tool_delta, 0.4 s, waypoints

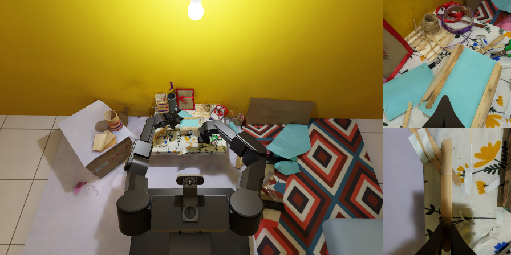R 60 1254 594, -25 97 -5, -1 5 100, 8. L -56 1199 727, 71 58 40, 49 1 -87, 0. Camera 1321, 0 87 49, 100 -1 0

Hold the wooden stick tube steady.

R528537427488496498496 L483502507499498498500
